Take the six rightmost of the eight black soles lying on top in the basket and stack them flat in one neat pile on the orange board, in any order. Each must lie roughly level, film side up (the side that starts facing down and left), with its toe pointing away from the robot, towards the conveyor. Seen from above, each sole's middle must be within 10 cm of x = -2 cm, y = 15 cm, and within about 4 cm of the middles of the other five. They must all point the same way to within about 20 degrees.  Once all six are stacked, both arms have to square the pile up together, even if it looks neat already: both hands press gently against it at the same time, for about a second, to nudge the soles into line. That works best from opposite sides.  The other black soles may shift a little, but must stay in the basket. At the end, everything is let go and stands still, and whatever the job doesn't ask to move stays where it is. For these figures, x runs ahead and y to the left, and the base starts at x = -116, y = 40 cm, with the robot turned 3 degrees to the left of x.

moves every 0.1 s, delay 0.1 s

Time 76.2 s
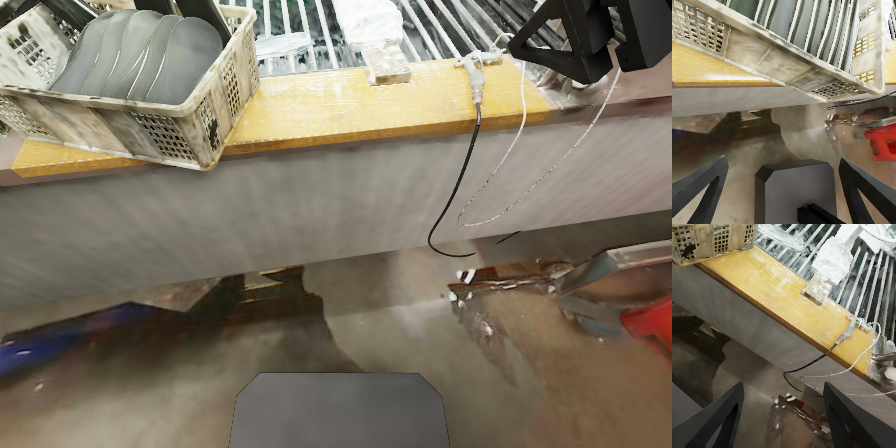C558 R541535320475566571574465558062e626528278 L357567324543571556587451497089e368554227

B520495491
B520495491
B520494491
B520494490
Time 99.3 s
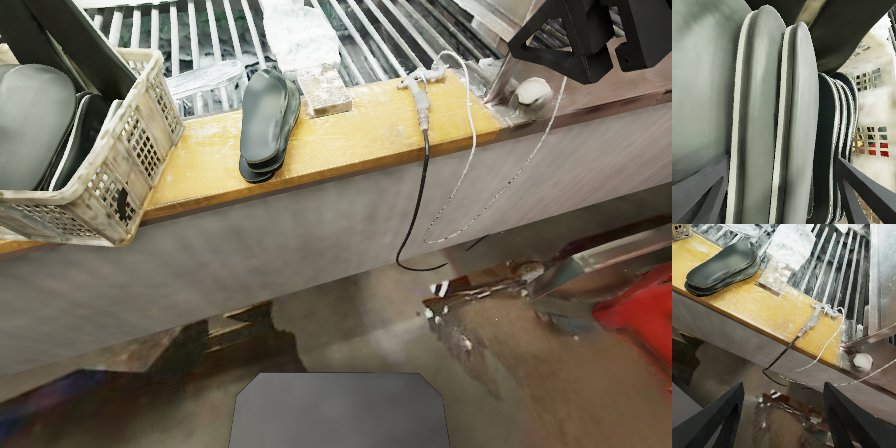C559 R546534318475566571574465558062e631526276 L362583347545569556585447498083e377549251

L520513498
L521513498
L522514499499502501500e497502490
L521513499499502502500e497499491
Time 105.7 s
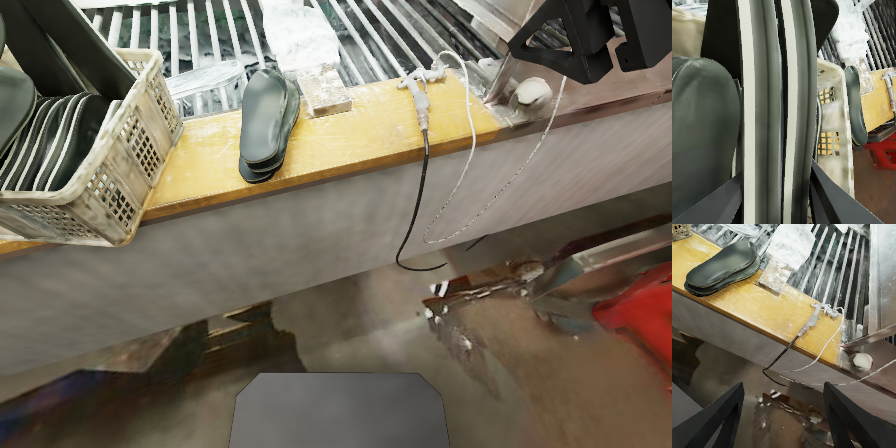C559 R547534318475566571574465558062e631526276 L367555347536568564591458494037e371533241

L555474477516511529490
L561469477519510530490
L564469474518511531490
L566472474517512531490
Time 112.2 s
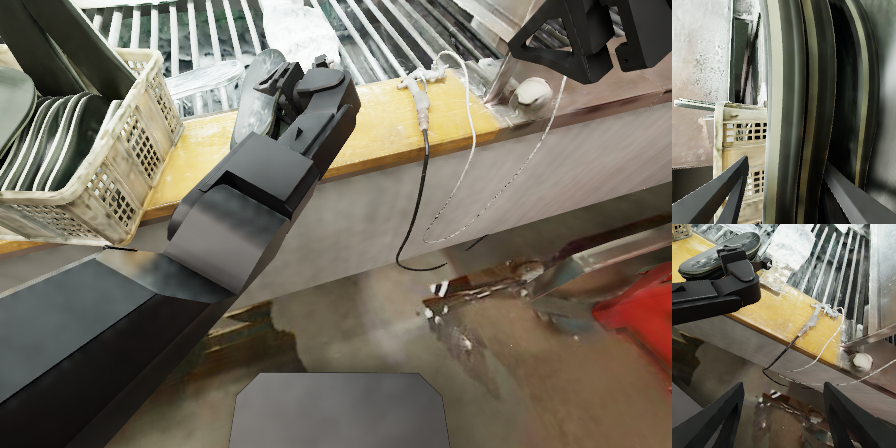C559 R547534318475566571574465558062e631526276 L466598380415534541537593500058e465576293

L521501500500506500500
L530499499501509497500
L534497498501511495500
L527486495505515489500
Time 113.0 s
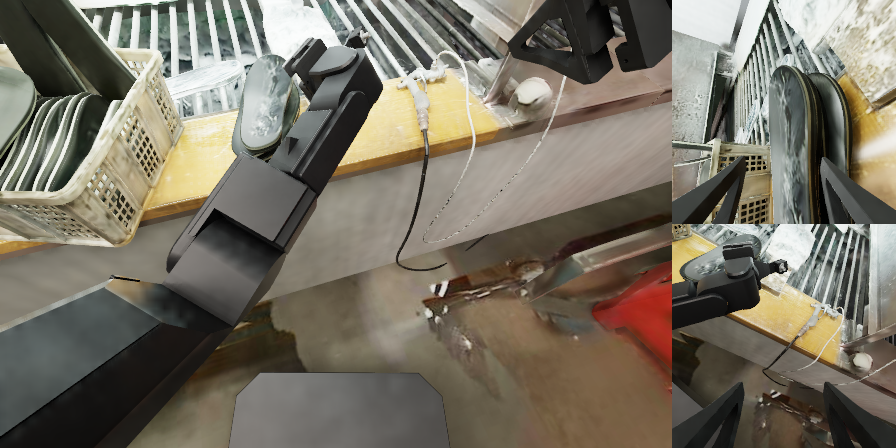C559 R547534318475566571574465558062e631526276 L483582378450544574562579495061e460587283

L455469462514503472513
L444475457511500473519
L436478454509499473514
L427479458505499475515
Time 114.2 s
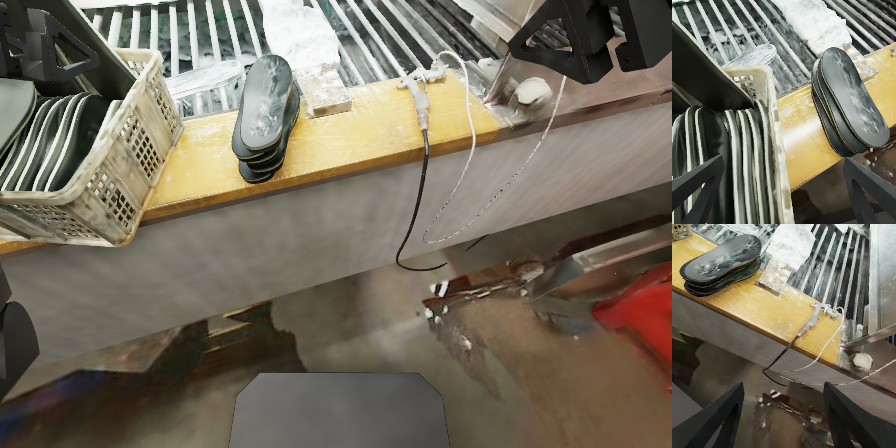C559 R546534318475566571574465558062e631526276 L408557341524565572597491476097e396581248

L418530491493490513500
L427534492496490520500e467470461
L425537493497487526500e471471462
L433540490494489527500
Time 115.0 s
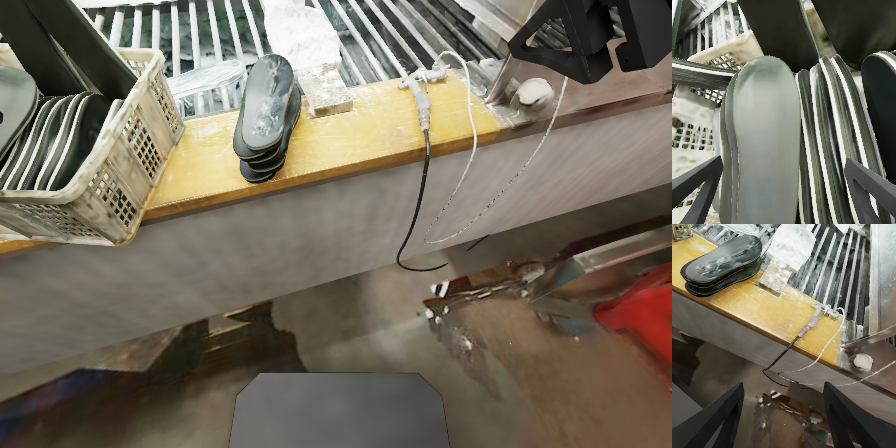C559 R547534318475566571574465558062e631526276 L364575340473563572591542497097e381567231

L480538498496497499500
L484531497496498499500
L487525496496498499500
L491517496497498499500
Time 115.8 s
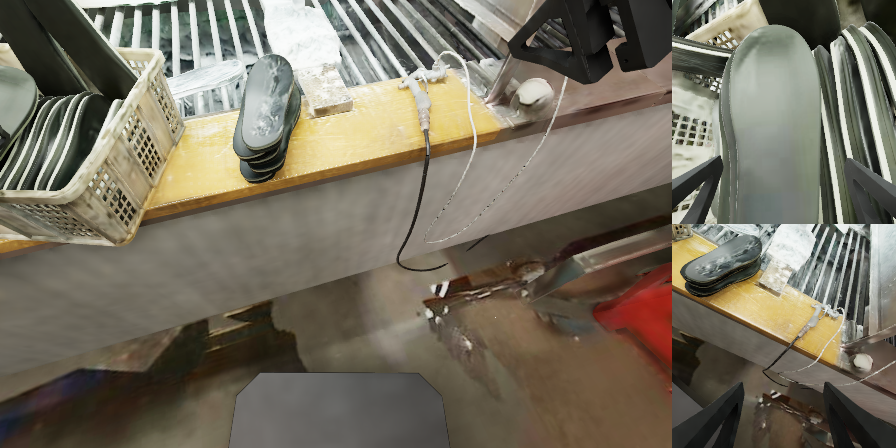C559 R547534318475566571574465558062e631526276 L357584341470564571590544498097e381567231

L495509496
L496508497
L498506497
L499504498
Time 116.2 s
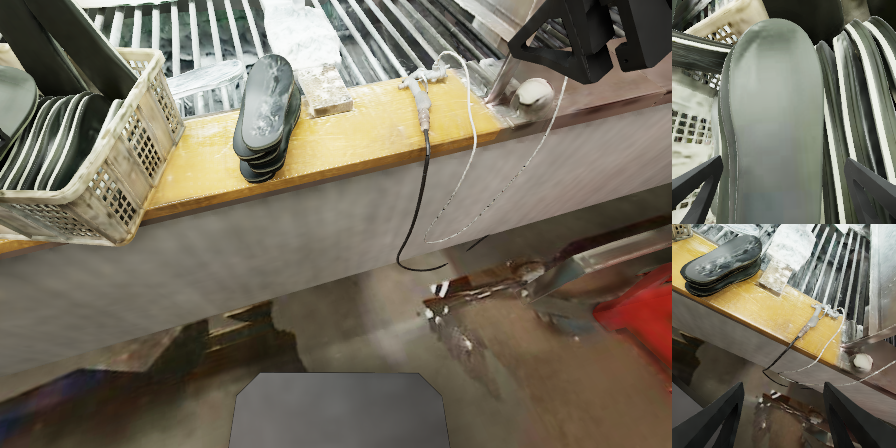C559 R547534318475566571574465558062e631526276 L356586341469565570590544498097e381567231

L499503499
hold
hold
hold
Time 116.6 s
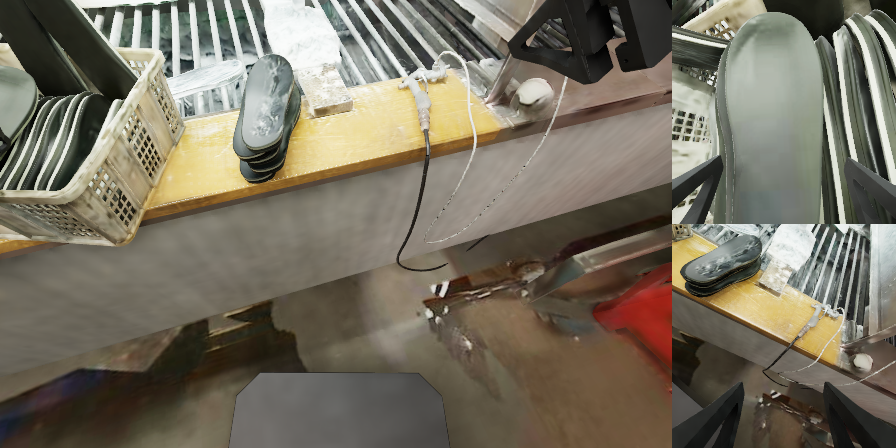C559 R547534318475566571574465558062e631526276 L356587340469565569590544498097e381567231

hold
L497503501
L495505503
L491509504
L490511507
L492510507500499500495
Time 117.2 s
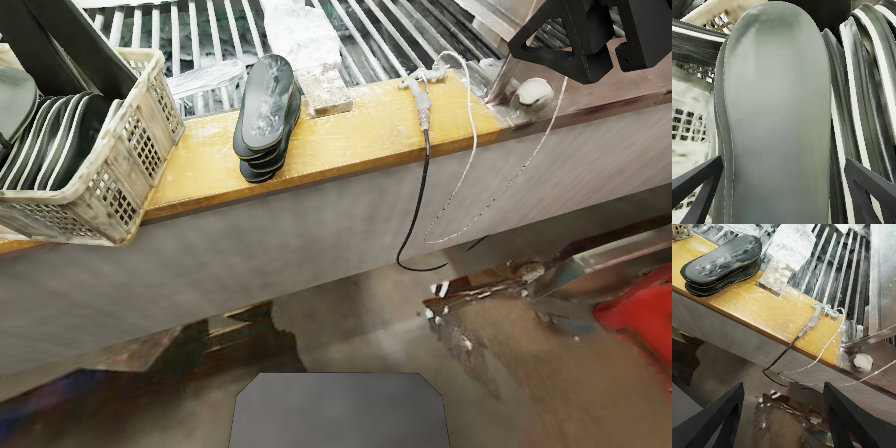C559 R547534318475566571574465558062e631526276 L353591341469565569590544498097e381567231

L494509505500499500495
L499505504501500499474
L500500504501500499477
L501497504501500500473
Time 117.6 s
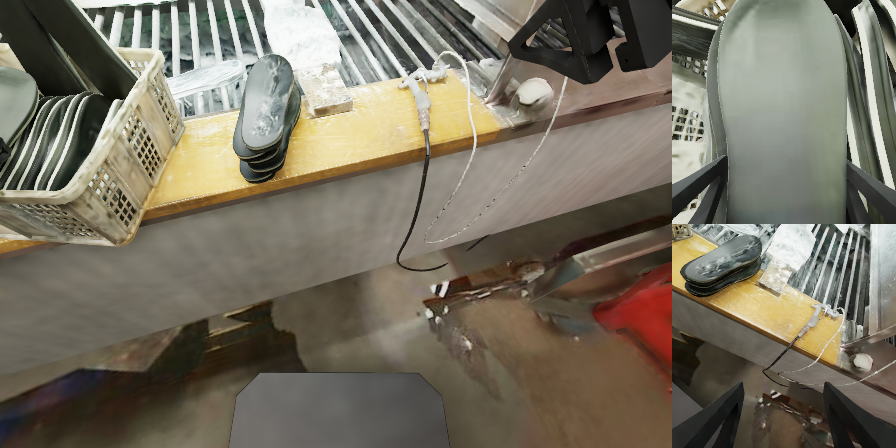C559 R547534318475566571574465558062e631526276 L351594342468566569590544499087e381567232

L501497504501500500473
L502497504501501500473
L502497504
L501497503
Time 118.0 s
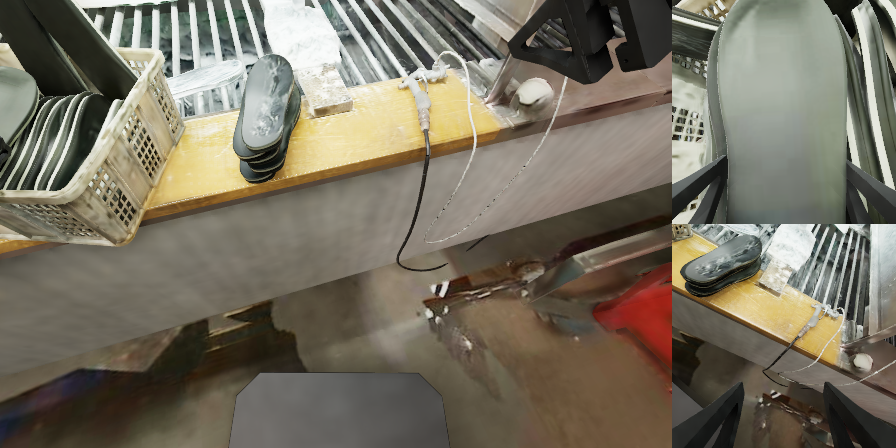C559 R547534318475566571574465558062e631526276 L351594342469565569590544499087e381567233

L501496502
L501495502
L503489503
L504484504
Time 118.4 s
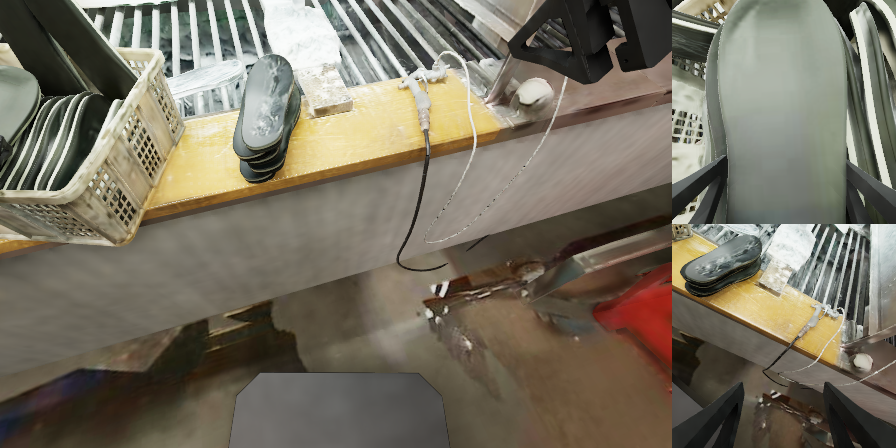C559 R547534318475566571574465558062e631526276 L351593342469566569590544499087e381567233

L506470506
L508457507
L509443509503501501490
L505435507503501502490
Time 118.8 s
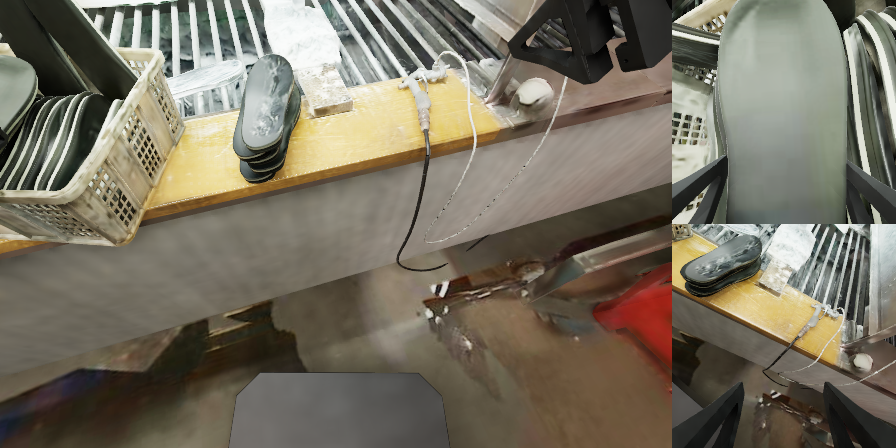C559 R547534318475566571574465558062e631526276 L354584344470568566591542499087e380565236

L503441506504501502490
L502454504503501502490
L503477501
L501489500
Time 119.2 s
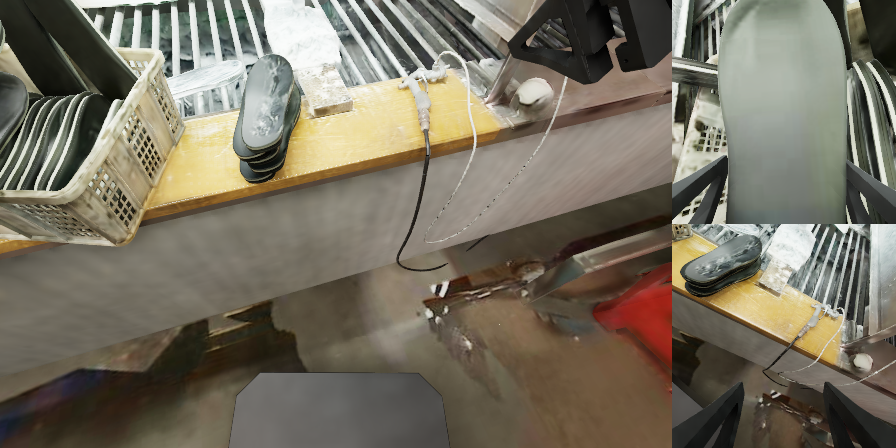C559 R547534318475566571574465558062e631526276 L355568346469566568591542500087e379561239

L500494498
L500494498
L500494498
L500494498
L499496498
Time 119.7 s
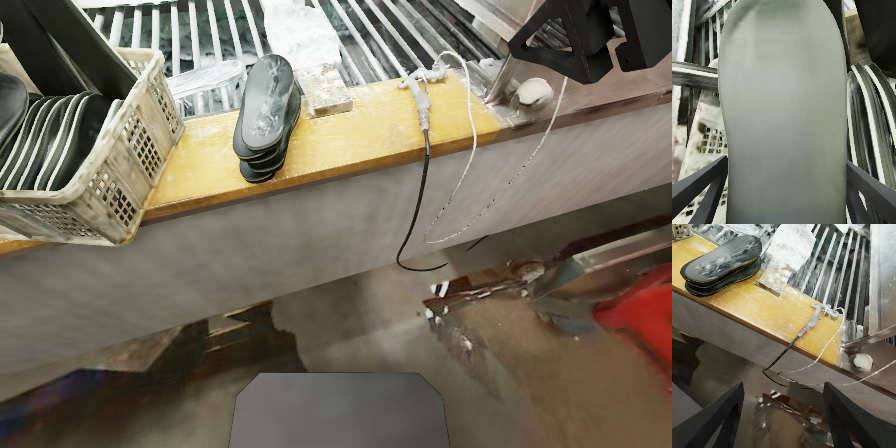C559 R547534318475566571574465558062e631526276 L355567346469566569590543499087e379561240

L500498499
hold
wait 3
R493505499504500502500 L508498498501499496490
R487510499507499503500 L517495496501499491490
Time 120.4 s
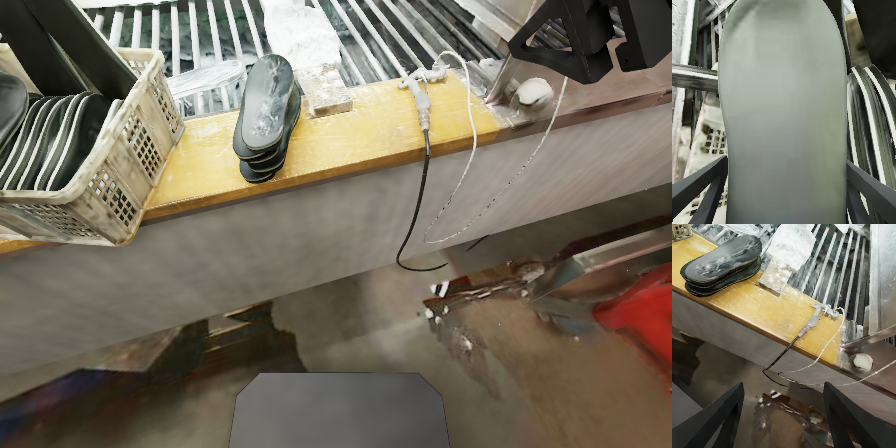C559 R547532320476562574576464554062e630528277 L356566346470567568591541500087e379562239

R468526492512494504500e484516517 L536488494504499483490
R456538489518492506500e473533525 L551482492506498475490
R445551481518489505500 L566480491508499471490
R442556482519489507500 L570476490509498469490e518526506
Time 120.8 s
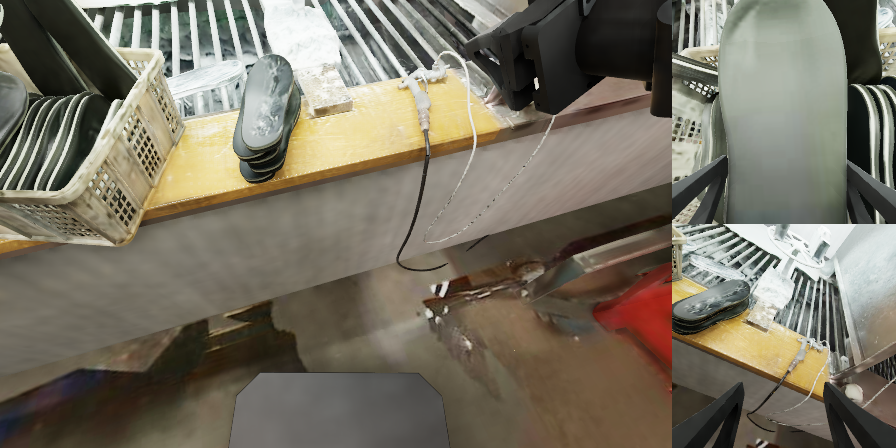C559 R537537320469536588577455545062e624536281 L370561342486571569599515505087e382567240

R440559485518490507500 L571473489509498468490e517522507
R447560493519495506500 L569475486507499472490
R448559497520495506500 L573478493510498469490
R448560497521495506500e457566478 L575480498512497467490e536530522
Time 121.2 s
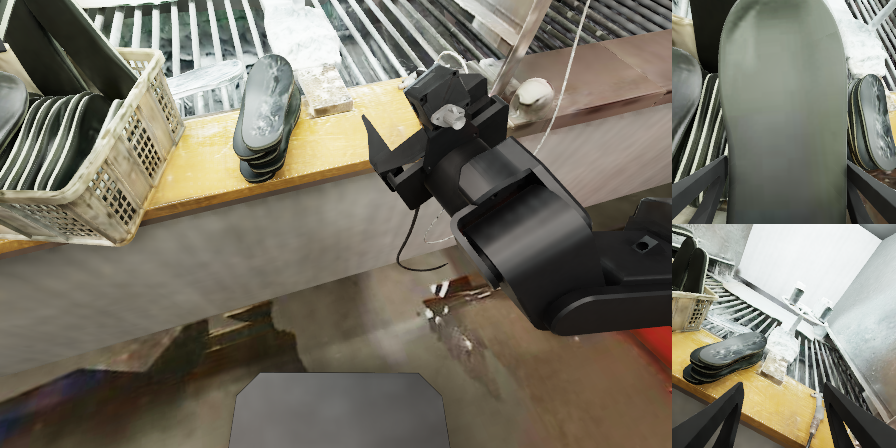C559 R511553313453490588578450537062e606567283 L401553337517562577591461512087e393579245

R454554503519496508500e459552482 L571486505513496470490e539529520
R457551508515495511500 L568497510512495474490
R465536517509490514500 L573508517511495470490
R472525523504486518500 L575511519512495469490e583541515
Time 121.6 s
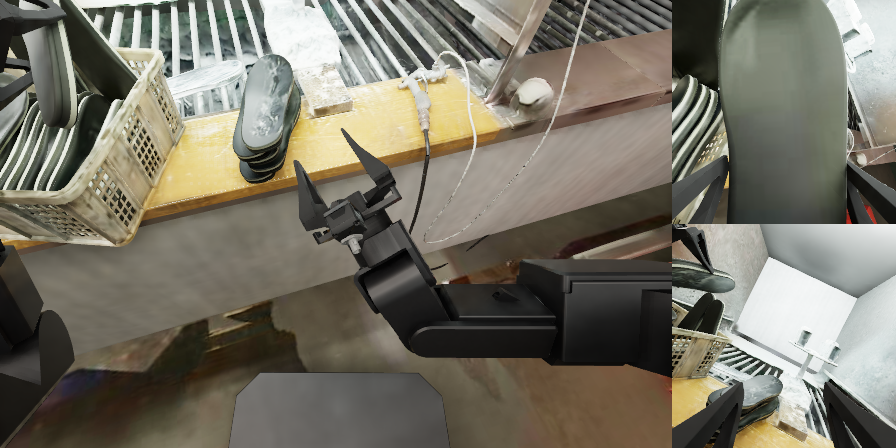C559 R494568314448460576584461537062e591583278 L426551341530537588564424510087e415593252

R481509524505484522500 L570511519512494470490e591535507
R484502530501483524500 L571516516509495471490
R489497531500486524500 L566517516508495471490
R491502530499487521500 L560516516508496473490
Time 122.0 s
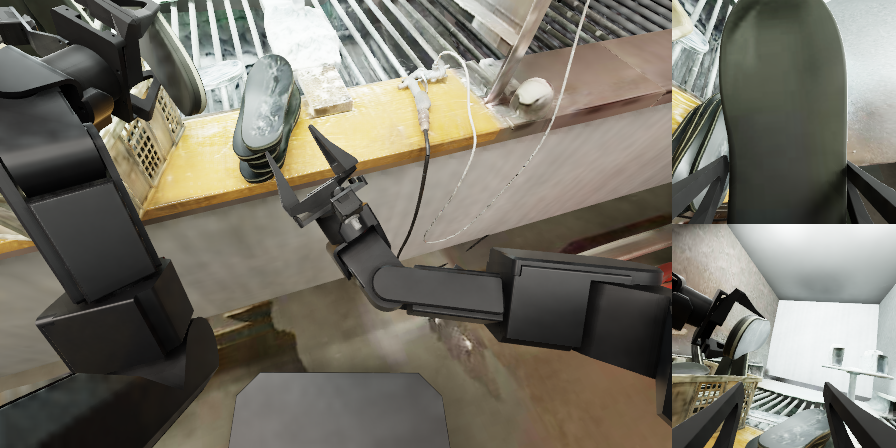C559 R487568323447437558579488560062e584585280 L453554349529507595529404498087e449604254

R493508523498491514500 L539517513503497480490
R496509518499496508500 L526519510500498486490e523503487
R498506511499499504500e492506497 L511510506500498494490e498503492
R499504506e495505496 L508509501
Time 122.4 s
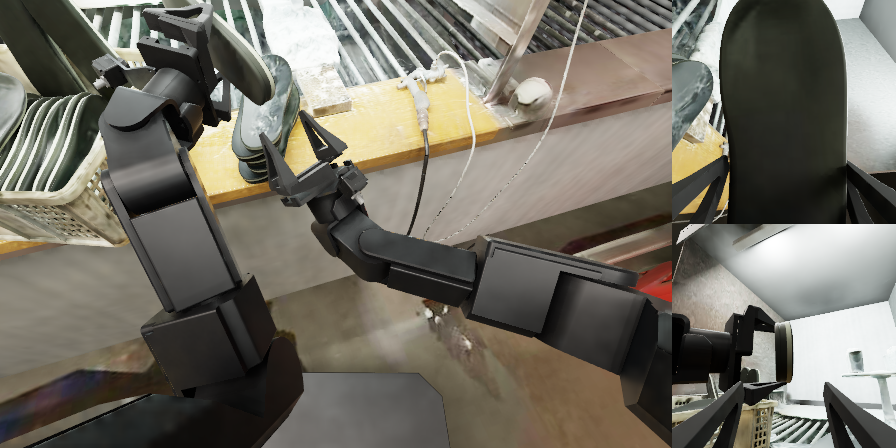C559 R485569328451430553573500568062e580586281 L463557352524495597508401493087e469606250

R499503502 L505504502
R498506499 L504502502
R498506499 L505502502
R498506499 L504502502
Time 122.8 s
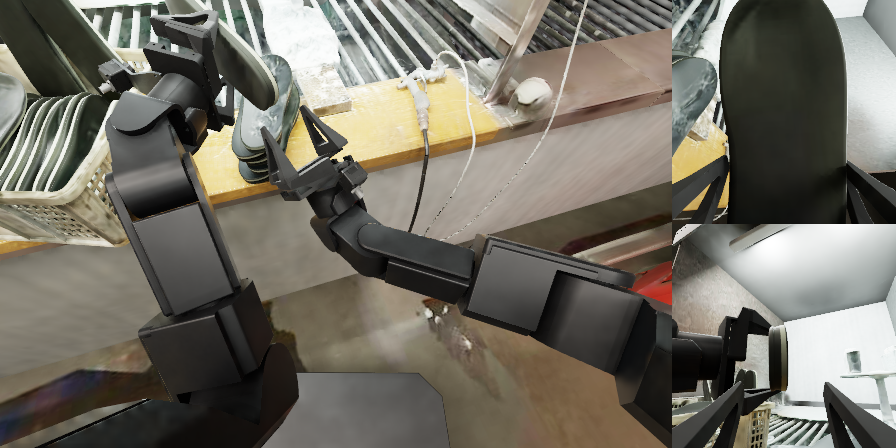C559 R485569330452430553574501567062e579587280 L464558352525496597508400494087e468607249

R498504499 L503502502
L502501501
L502500501
hold
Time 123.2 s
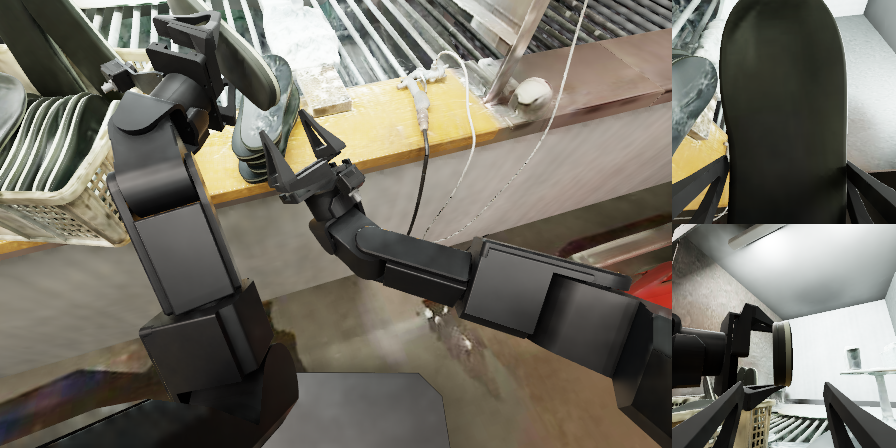C559 R484570330452431554574502567062e578587280 L464558352525497597509401494087e468607249

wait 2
R497498502
R494495505
R489488511
R486481516
R486475519
R488471519
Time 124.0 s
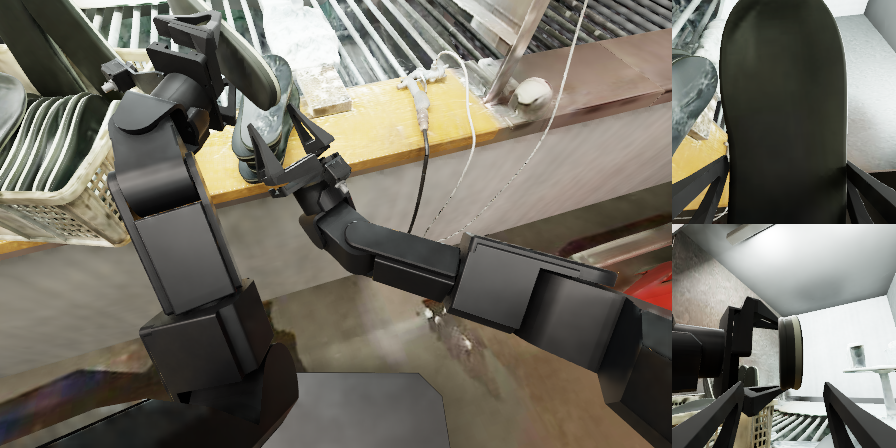C559 R479566333452431554574502568062e574586282 L464558352525497597509401494087e468607249

R493480515501500500489
R496488510501500500489
R499494506500500500481
R500495505500500500487
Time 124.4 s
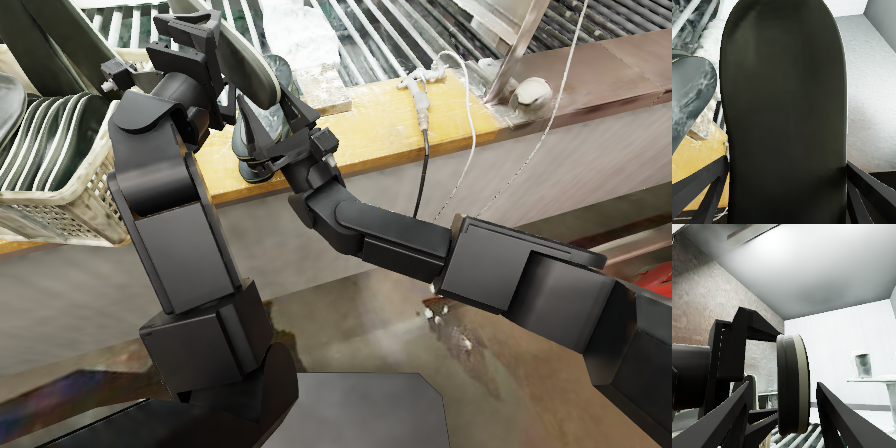C559 R476562336452431554574501568048e571584285 L464558352525497597509401494087e468607249

R501494504501500501494
R501494503
R501494504
R500494504
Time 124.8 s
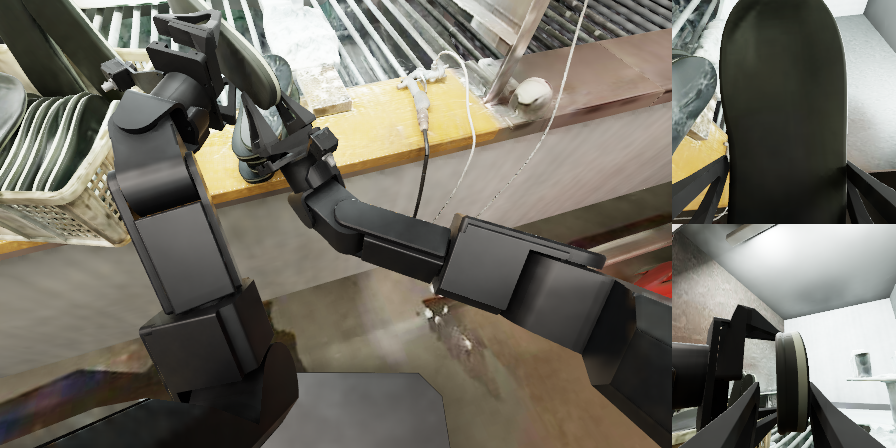C559 R476562337452431554574502568037e571584286 L464558352525497597509401494087e468607249

R500495502501500500478
R500498501500500500478
R500500500500500500489
hold
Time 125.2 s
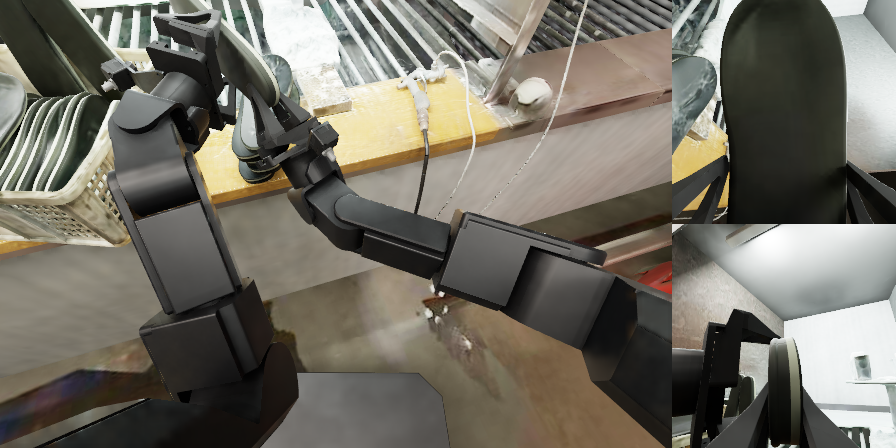C559 R477561337452431554574501567019e571583286 L464558352525497597509401494087e468607249

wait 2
R500500500500500500489
R500500500500500500489
R500500500500500500490
hold
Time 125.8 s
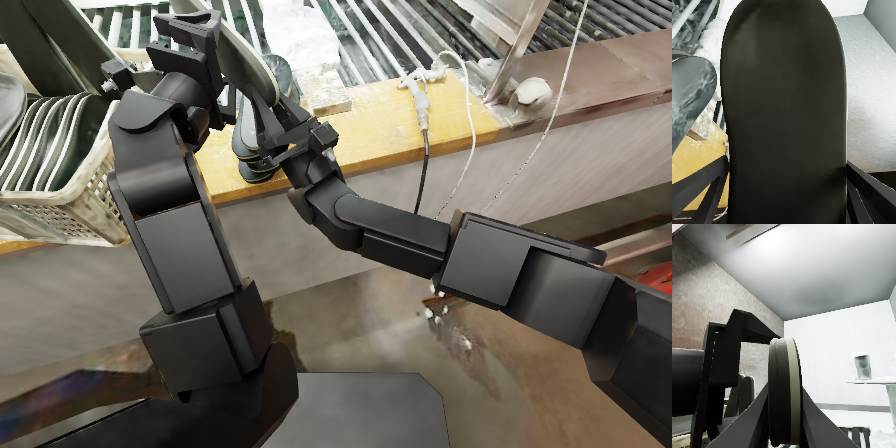C559 R476561337452431554574501567018e571583286 L464558352525497597509401494087e468607249

hold
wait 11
L500501500500500500514
hold
L500501500500500500496
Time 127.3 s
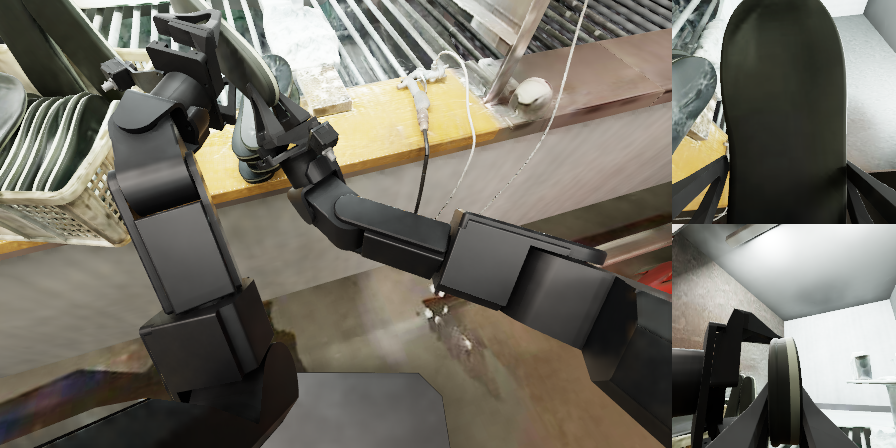C559 R476561338452431554574502568018e571583286 L464558352525496597509401494096e468607249

L500502500500500500491
L500502500500500500493
hold
hold
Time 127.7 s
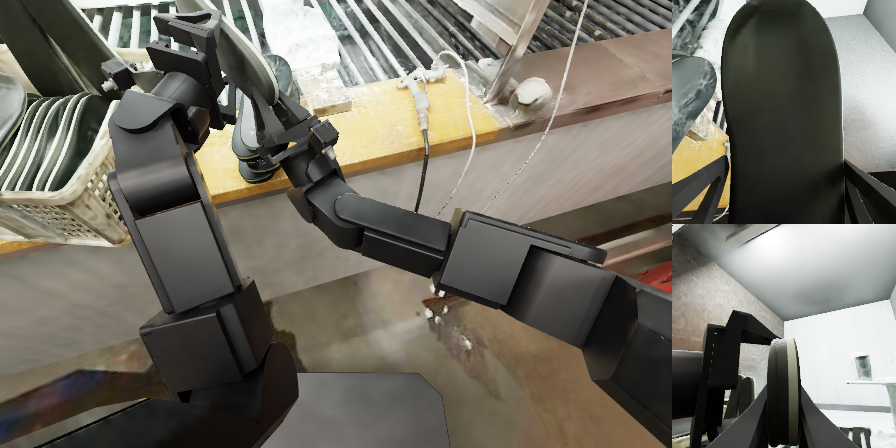C559 R476560338452431554574501568018e571583287 L465558353525496597509401494087e468607249

hold
L497501497500500500512
L494500494500500500512
R500502500500500499490 L486502488498500501509e471505492
R500501500501500497490 L479501481498500502500e460506488
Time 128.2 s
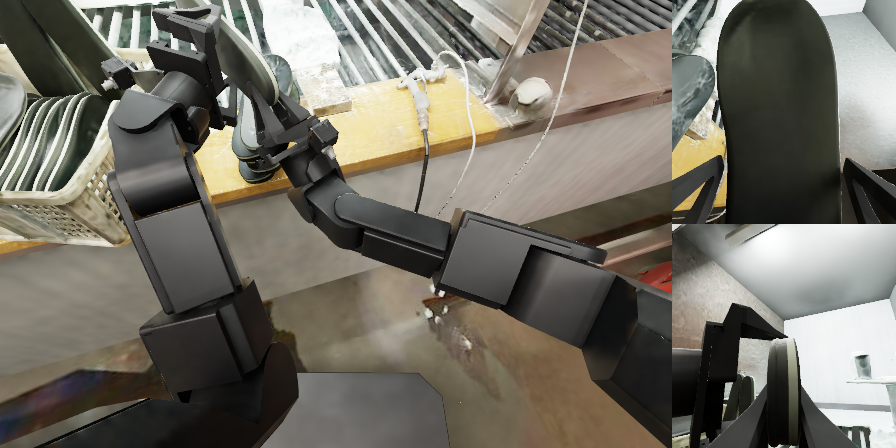C559 R476561338452431554574501567018e572582287 L464558351527496596506400495096e463607248

R501501502503502490490 L472501473495503512496
R503500504506504484490 L477498470492506515500
R506496505510505477490 L476491469490508522488
R506493505512506472490 L479490469487510526490
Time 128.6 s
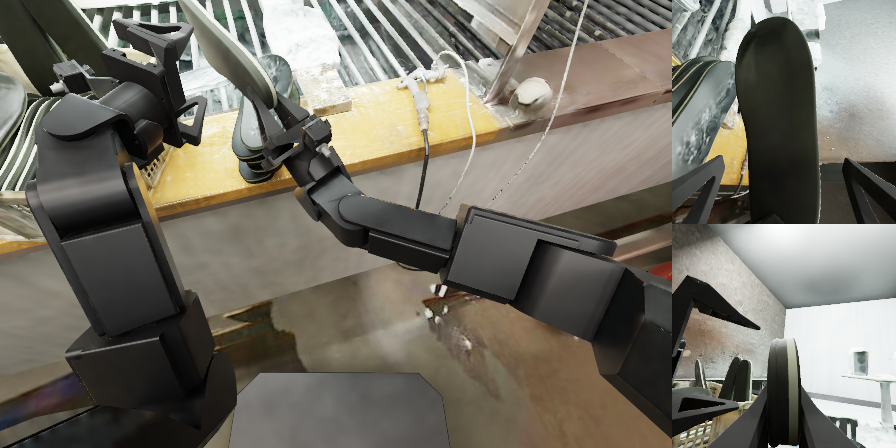C559 R476564340440442555576481562018e575577290 L454561340534517592525404509090e439603247

R505491503512506471490 L481485473489511529485
R504492502512506471490 L483483475489513529490
R503493502512505470490e521462516 L485492488488512527486
R503494503512505470490e519461515 L484495503489510526491
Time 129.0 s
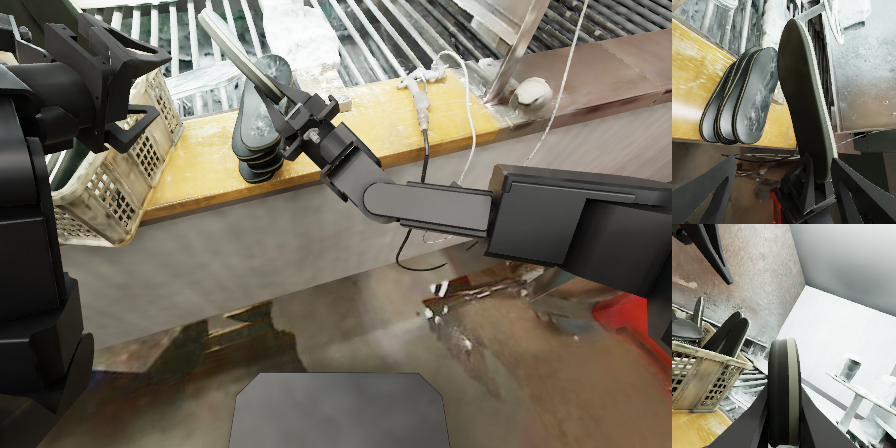C559 R477565343425462555566444551018e582565297 L448558331538545581558420518074e408589252

R503498505511506472490 L487503523488508522487
R499499506512505470490 L487510539487506520492
R493508506511506470490 L486513547487505519488
R490512507512506471490 L484512548487505519492e489445534
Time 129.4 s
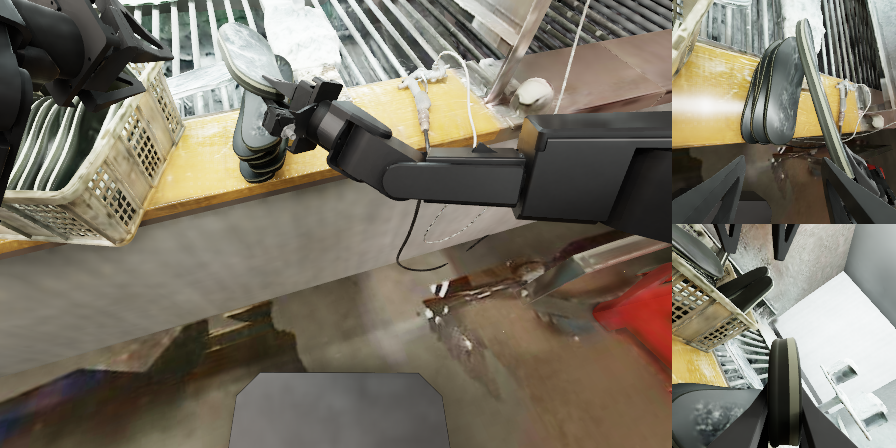C559 R476568347421493560533411533018e584548304 L446559342531569565584448516058e391563265

R484518508511506470490 L483513548487504519488e495443535
R477517508512505470490 L480511549488504520492
R478515511512504473490e467479512 L482512549487504519488
R484516513511505474490e468484509 L482514549487503518492
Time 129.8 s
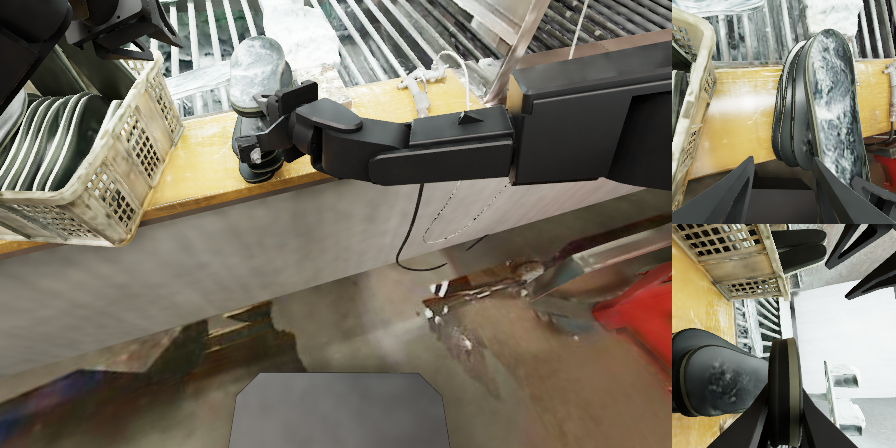C559 R471578348427516566497402521018e576538309 L441562358518584551595473512045e391545277

R491518512507506481490 L489512546488503516489e524459536
R491512510507503487490 L488510541489502515493e525458533
R496508508505502492490 L486505530492501513493
R499504507504502496490 L489505522495499508500
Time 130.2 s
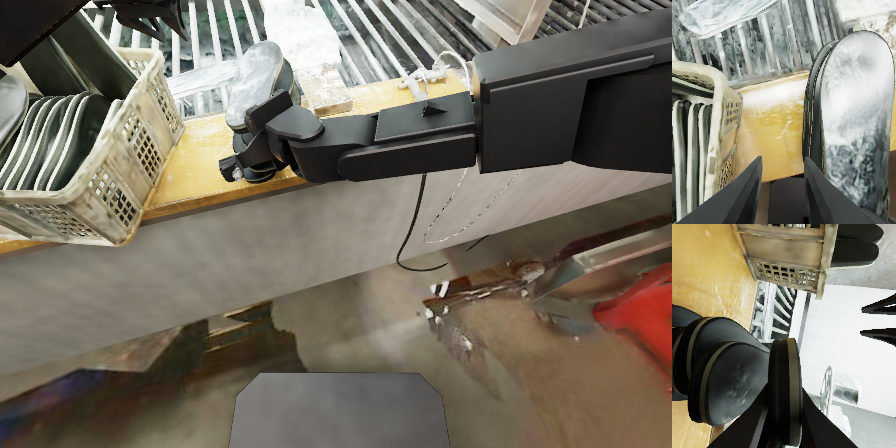C559 R467586350436528571474404514018e567535311 L438565374501593537600496506033e399531290

R501498507503502499490 L493505510497499504500
R500497505 L496503504e503492503
R499497503 L499498502e500492501
R499497503 L498496502
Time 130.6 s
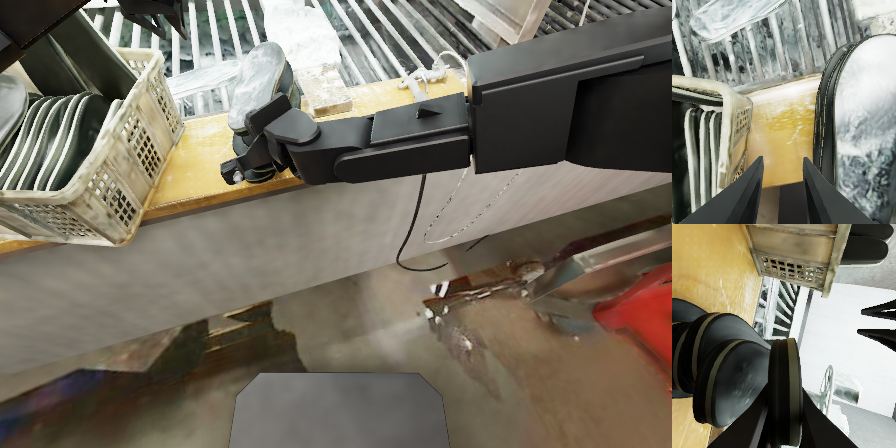C559 R467587351437528573472405513018e565535311 L437567377496594533600502505031e403528293

R499497503 L498498501
R499497503 L498499501
R499497503
R500497502
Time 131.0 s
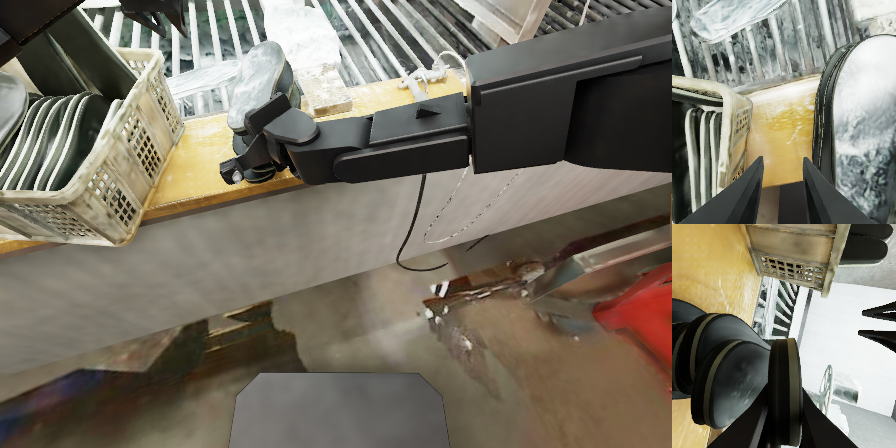C559 R467587351437528573472405512018e565535311 L437567377496594533600502506031e403527293

R500498502
R500498502
hold
hold
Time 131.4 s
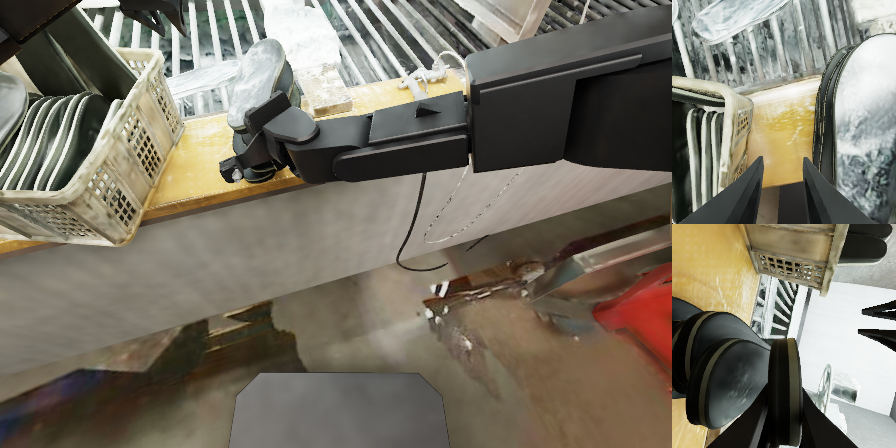C559 R467586352438527573472405512018e565535311 L437567378496594534600502506031e403527293

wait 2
R500501502
R501502504
R502505507500499500490
R504508509 Le499487500
R505511508500500499490 Le499484500
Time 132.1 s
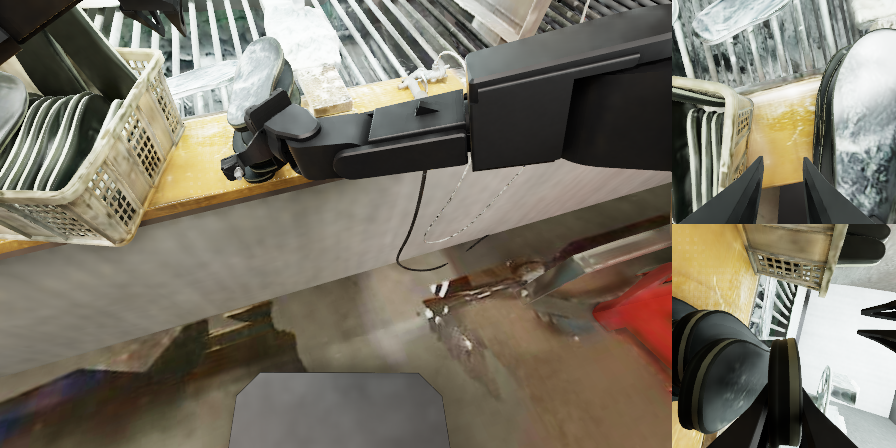C559 R467586354436527572472405511018e565535311 L437567378497594533600501506031e403526293

R505512506 L495497500
R503512502497500499506 L498500499
R501510500495501499500 L500502499
R500508500492502497514 L502502499e499487500
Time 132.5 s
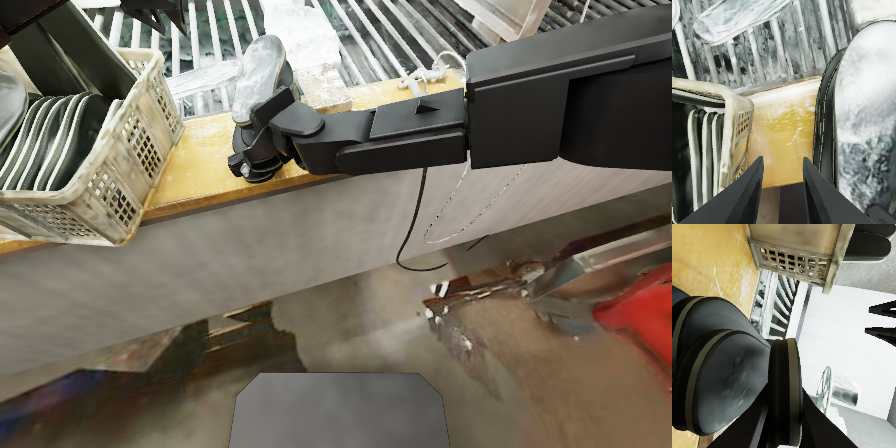C559 R468588356436528572470405511018e564535311 L437566378495594534600503506031e403522294

R498506500489503496514 L501502499e499485500
R496500504485504495524 L496498500
R494495507483505495516
R496494505485505495514 L502500500
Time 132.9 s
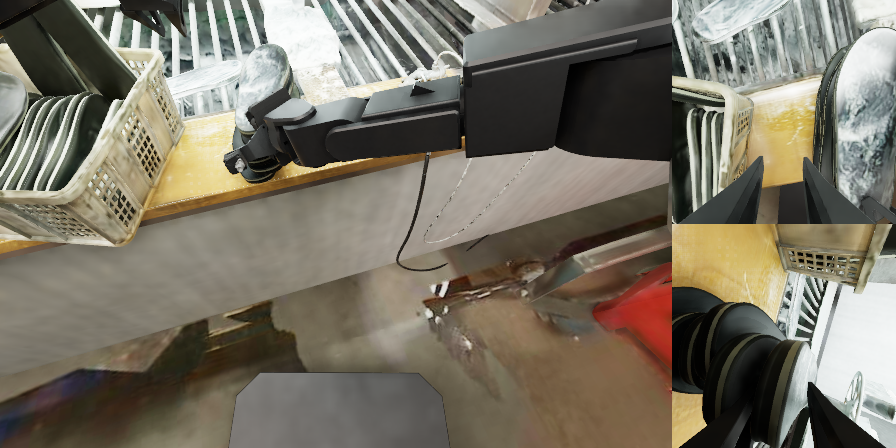C559 R467591357444549567463413532044e562531312 L437567378496594533600502506031e403520294

R500499501485505495507 L502501500
R506499492489504497505 Le500487500
R509496487495502499500 Le500486500
R513498478495501502500 L497498500
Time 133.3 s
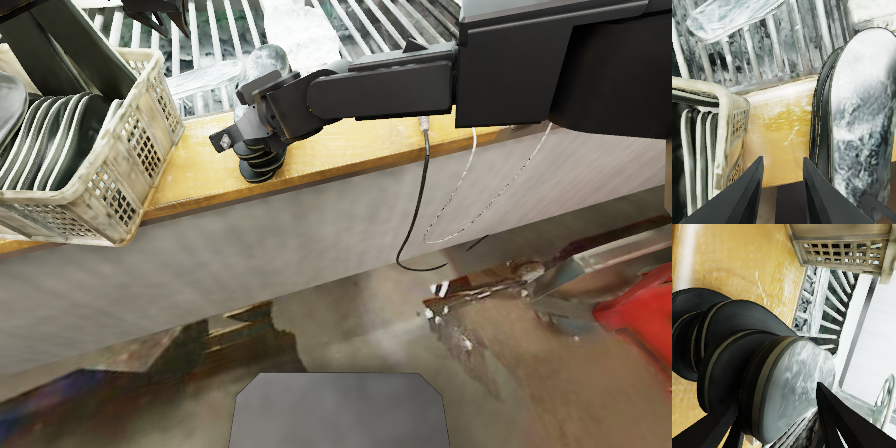C559 R468590356451560563460420545051e562527312 L437567378496594533600502506031e403518294

R518498474495502503500
R526500481492509510500e539524494 L501503499
R529503485489515517500e544536490 L501503499
R536512490483522523500 L500502499e501491500
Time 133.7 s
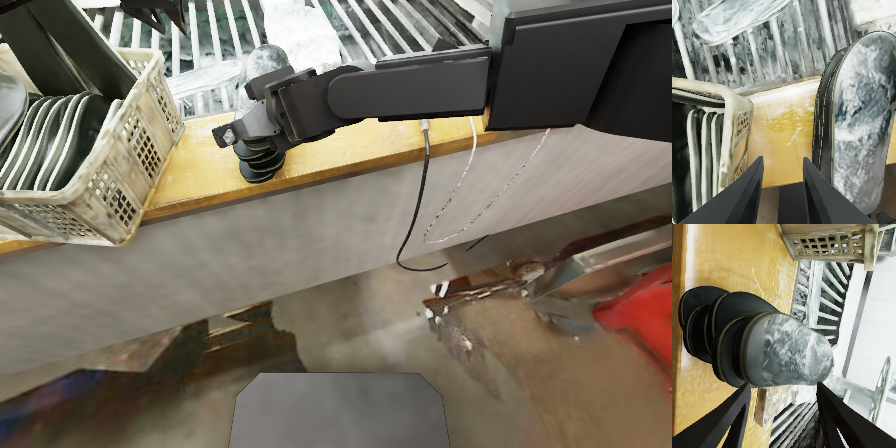C559 R475583353451555567479418553052e571531310 L437566378496594534600502506031e403516294

R540517493481525525500 Le501490500
R539510498482527528500 L499503502502500500500
R539508499482527528500 L503509503503500498500
R533514504483527528500e522553473 L506526502502501496500
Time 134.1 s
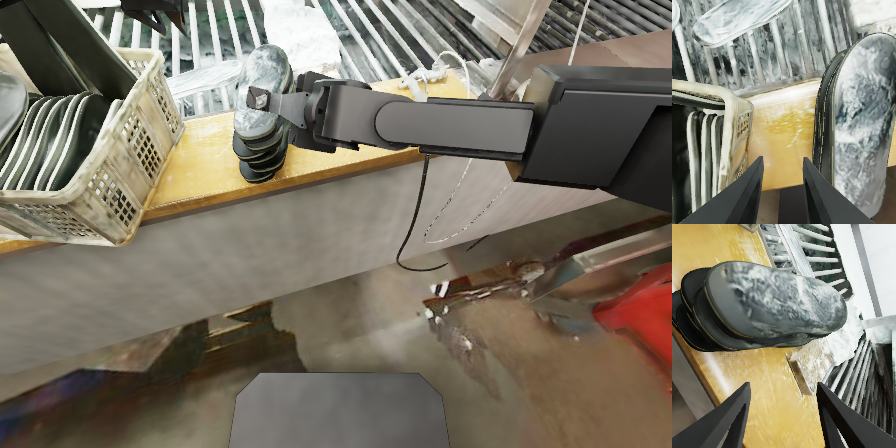C559 R490586355458554573532434568052e584548304 L437567379496593537600502506031e403517294

R526519509483528528500e510554473 L509539502503501494500
R515532520481529529500 L510549501503500492500
R505537531482528528500 L510551502503501492500
R497542538482528527500 L509548503503501492500
